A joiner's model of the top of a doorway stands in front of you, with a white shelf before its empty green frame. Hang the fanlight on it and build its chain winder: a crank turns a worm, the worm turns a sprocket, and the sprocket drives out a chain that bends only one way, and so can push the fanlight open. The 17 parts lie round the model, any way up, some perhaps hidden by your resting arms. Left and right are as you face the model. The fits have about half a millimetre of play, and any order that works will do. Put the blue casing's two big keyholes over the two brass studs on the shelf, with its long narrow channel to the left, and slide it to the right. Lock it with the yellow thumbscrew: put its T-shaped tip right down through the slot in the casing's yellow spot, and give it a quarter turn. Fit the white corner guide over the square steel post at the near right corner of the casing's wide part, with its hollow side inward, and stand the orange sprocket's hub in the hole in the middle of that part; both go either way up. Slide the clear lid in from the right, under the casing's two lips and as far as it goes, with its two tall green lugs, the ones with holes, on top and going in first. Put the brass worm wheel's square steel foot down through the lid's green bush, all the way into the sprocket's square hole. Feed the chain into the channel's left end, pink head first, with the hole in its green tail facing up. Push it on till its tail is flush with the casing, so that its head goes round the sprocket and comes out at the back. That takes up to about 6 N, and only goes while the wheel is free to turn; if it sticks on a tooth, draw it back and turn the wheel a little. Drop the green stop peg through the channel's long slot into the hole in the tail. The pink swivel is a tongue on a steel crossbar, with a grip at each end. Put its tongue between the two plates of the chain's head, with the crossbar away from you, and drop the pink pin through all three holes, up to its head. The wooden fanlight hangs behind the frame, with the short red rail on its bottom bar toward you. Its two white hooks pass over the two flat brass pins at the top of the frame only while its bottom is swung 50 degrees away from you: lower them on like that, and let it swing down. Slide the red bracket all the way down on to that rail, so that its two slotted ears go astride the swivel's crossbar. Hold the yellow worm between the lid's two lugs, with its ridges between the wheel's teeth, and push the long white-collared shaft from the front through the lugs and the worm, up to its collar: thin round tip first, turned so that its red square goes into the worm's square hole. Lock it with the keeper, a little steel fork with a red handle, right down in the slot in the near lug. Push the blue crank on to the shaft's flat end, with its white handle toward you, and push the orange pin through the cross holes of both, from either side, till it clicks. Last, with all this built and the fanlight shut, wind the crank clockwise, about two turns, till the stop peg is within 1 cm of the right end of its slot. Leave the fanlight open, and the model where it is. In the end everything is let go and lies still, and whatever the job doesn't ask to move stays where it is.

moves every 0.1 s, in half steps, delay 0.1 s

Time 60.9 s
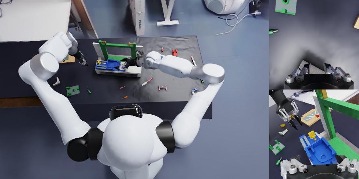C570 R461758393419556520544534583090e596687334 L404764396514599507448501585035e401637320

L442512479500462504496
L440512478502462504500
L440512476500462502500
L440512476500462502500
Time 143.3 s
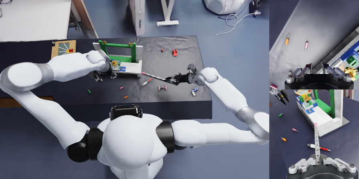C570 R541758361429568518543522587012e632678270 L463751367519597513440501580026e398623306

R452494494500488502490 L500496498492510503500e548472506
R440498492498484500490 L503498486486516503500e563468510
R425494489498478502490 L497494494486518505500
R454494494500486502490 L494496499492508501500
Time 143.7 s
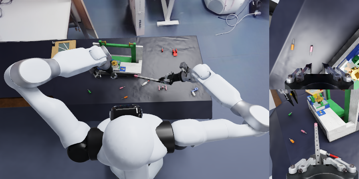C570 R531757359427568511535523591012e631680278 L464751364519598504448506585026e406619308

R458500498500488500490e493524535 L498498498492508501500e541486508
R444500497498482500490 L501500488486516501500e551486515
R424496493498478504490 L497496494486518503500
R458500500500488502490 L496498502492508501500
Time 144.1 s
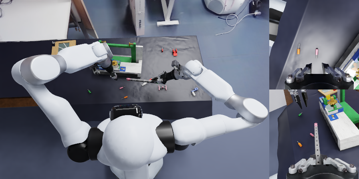C570 R520757358426567501523524594012e629685288 L464750361518598493456514589026e413618311

R460500500500488502490 L500500498492510499500
R444502501500482502490 L501500490486516499500
R426500497498478504490 L503500492484518499500
R458502500498488502490 L500500500492510499500
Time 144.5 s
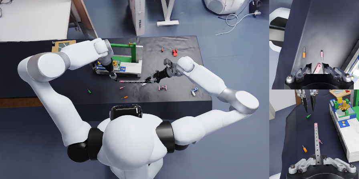C570 R508757357425565492511525596012e624689298 L464750359517597482466523591026e416619314

R460504502500488502490 L499500506
R444506503500480502490
R426504501497476506490
R459502506498488504490
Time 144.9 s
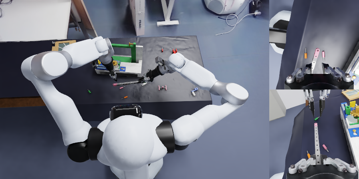C570 R497757356425563481498526597012e618693310 L464750359517596480468525591026e417621315

R461506508500488502490
R447506509500482504490
R437506504499478506490
R463508509500488504490
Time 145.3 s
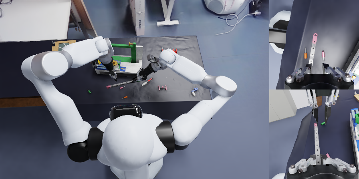C570 R486758357426560471485527595012e609696321 L464750359517596480468525591026e418621315

R471506511500490504490
R473506510500488504490 Le490506501
R471506507500490502490 Le490506501
R479506508500494502490
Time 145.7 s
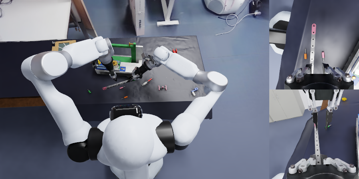C570 R479759358427558464475526593012e600699328 L464750359517596480468525591026e417621316

R483504506500494502490
R487504505498494502490e480494518
R486504505500494502490e480492518
R487504505
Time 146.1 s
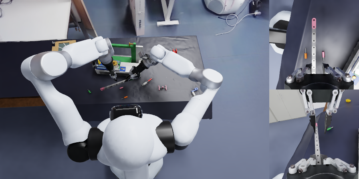C570 R476759359427556460470526592012e596699332 L464750359517596480468525591026e417621316

R488504503500496502490
R492502503
R496504504
hold
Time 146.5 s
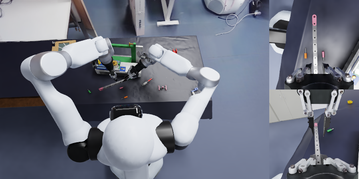C570 R474759360428556459468526591012e594699334 L464750359517596480468525591026e416621316

hold
hold
L503516494
L505528490
L508532483500502500500
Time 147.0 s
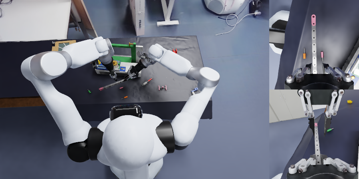C570 R474759360428556459468526591012e594699334 L464752359516597481468524592026e416622316

L507522489
L507516489
L507516493
L507516491
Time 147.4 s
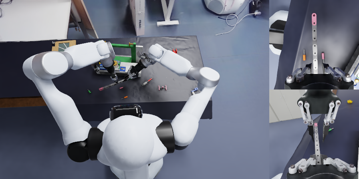C570 R474760360428556459468526591012e594699334 L465756358516597481468523592026e416624318

L505514492
L507512493
L507514493
L505512492
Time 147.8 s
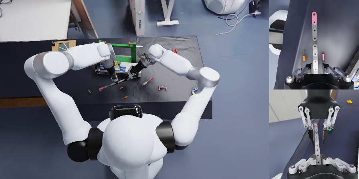C570 R474760360428556459468526591012e594699334 L465759357516597481468523592026e416625319

L505506494498500500474
L504502496500500500474
L502500496500500500484
L500498498500500500489
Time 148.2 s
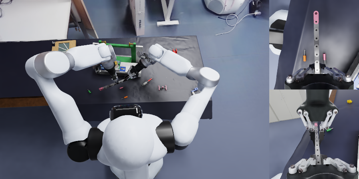C570 R474760360428556459468526591012e594699334 L466760357516597481468524592011e416625319

L500498500500500500489
L500498500500500500489
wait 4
R500500498500498500514
R500500498500498500512
R500500500500500500510
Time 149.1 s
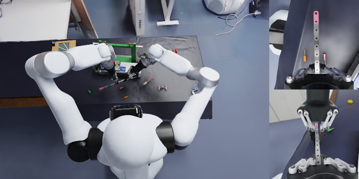C570 R473759359428555458467526591021e593699334 L466760356516597481468524592011e416625319

R502500504
R502500504
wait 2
R515490509
R529478517
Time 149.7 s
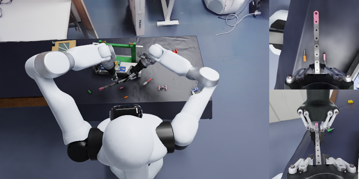C570 R474759360428555458467526591023e594699334 L466760356516597481468524592011e417625319

R544466528
R551460533
R532474525
R509492511
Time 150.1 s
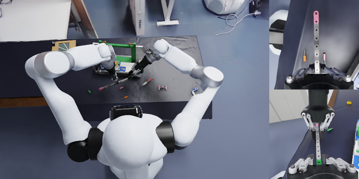C570 R482753364428556458467526591023e597695333 L466760356516597481468524592012e417625319

hold
hold
R499488512506512505500
R501478528509526511500
R507480535511532515500
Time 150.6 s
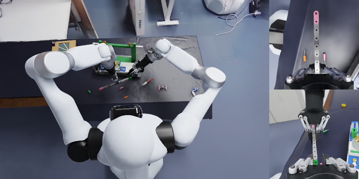C570 R483751368424555465473523594023e599695330 L466760356516597481468524592012e417625319

R505490533511530515500
R503502532511528515500
R504512539511530515500
R505532537511530515500
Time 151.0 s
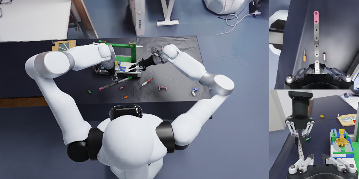C570 R484750378412547492497511599023e609698320 L466760356516597481468524592012e416625319

R505542531509526513500
R503534514505516509500
R501526510503512506500
R501526510503510506500
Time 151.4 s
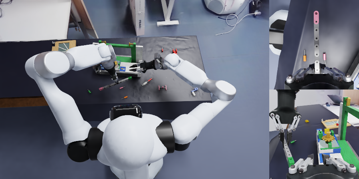C570 R484757383409541506510506599023e612702315 L466760356516597481468524592011e416625319

R501530506502510504500
R503526506502508502500
R502520504502506502500
R502516504502504502500
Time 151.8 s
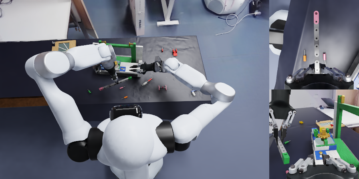C570 R484762385408537514517505599023e612705313 L466760356516597481468524592012e416625319

R502516502502504502500e499518490
R501516506502506502500e499518490
R499516506502506504500
R498510504
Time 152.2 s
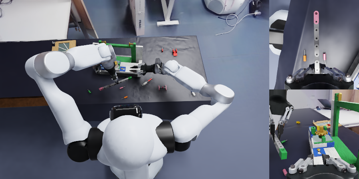C570 R485764386408535517520504598023e612708312 L466760356516597481468524592012e416625319

R500506500
hold
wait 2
L472494499500486502490
L442486501500470502490
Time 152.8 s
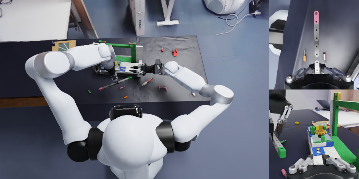C570 R485765386408535518520504598023e612708312 L465760357517597481465524591012e415625318

L448486499500476502490
L454488502500476500490
L449488505498468500490e488478473
L435488510500460502490e495474471
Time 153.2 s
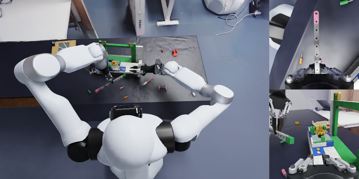C570 R485765386408535518520504598023e612708312 L456757357520597484449524583012e409623314

L434490514500462504490
L439492512498462502490
L440494517500462502490e502484482
L442492519500462502490e515478487
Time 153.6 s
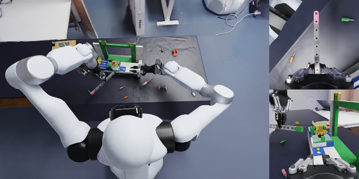C570 R485765386408535518520504598023e612708312 L443756361524597490426525562012e406620309

L438494520500462502490
L440496523500462502490
L442496521500462502490e513490495
L446496523500462500490e524488502
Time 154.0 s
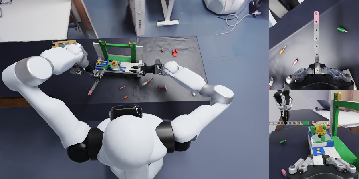C570 R485765386408535518520504598023e612708312 L433755365525597495413524542012e407618307

L442498523500462502490
L443500525500462502490
L448500523498462502490
L448500523498462502490e513502509
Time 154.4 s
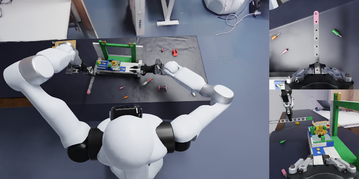C570 R485765386408535518520504598023e612708312 L423755370525597502404524517012e409617308

L450502521498462500490e517502512
L450506521498462502490
L450506521498462502490
L454506522500464502490
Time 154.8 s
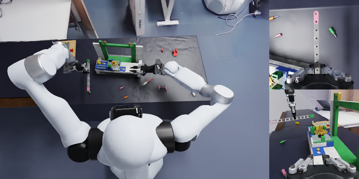C570 R485765386408535518520504598023e612708312 L412755377523597509404524485012e411618310

L454506522500464500490
L458508520498462500490
L456508522498462500490
L460508522498464500490e484512505
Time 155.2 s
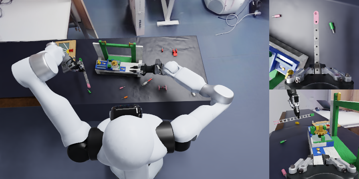C570 R485765386408535518520504598023e612708312 L405756382521597514411525462012e412620312

L458510520498464500490e474514500
L468510523500464498490
L470510523500464500490
L466512521498464500490e476514500
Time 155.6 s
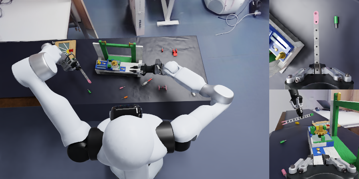C570 R485765386408535518520504598023e612708312 L397758387517597519425525439012e409622313

L466512523498462500490e461516492
L474510526500462498490
L478510526500464498490
L474512524500464498490e476516500
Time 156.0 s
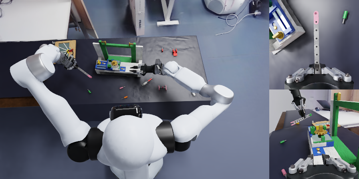C570 R485765386408535518520504598023e612708312 L390761391512597522445524420011e406625314

L472514522500464500490e470518497
L482514522502464498490
L486514523502464498490
L482516520500464498490
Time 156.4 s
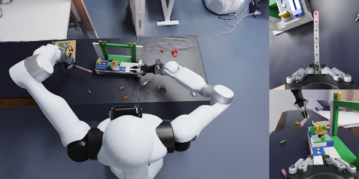C570 R485765386408535518520504598023e612708312 L384764396505597524469525408011e403628315

L484514519498468498490
L491510513500480498490
L503508508488488501490
L510510503478488502490
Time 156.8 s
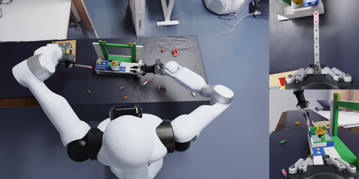C570 R485765386408535518520504598023e612708312 L381766398501597522488522403011e403632318

L513504515484494503490
L511502511486498503490
L512502503482500502490e502530518
L516502505482500502490e502534520
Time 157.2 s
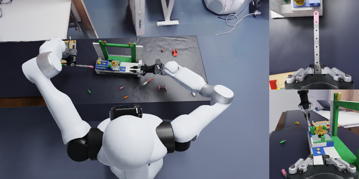C570 R485765386408535518520504598023e612708312 L384768398499600506492505400012e406638323

L513502507486500501490
L507502507494500499490
L503500506
hold
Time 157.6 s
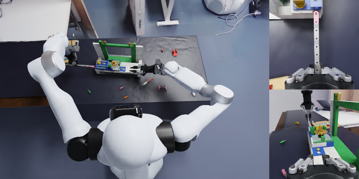C570 R485765386408535518520504598023e612708312 L385768399498600499492499400012e407642326

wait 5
L500502500498500500490
hold
L500504500498502498490
L502502500
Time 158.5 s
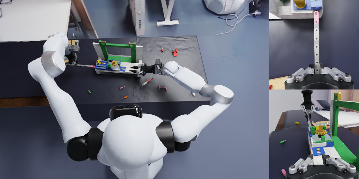C570 R485765386408535518520504598023e612708312 L385769399499600499492499400012e407642326

L502502500
L506500499
L506500499
L508500499e492500495
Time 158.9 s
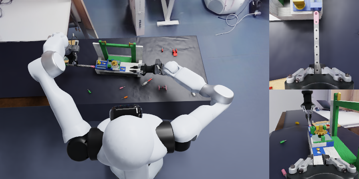C570 R485765386408535518520504598023e612708312 L386769399500600498492498400012e406643326

L508500501e490498495
L506500499
L504500496
L504498496
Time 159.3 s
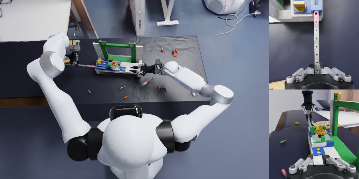C570 R485765386408535518520504598023e612708312 L387769399500600498492498400012e406643326

L504498498
L508498499
L514498499
L514498499
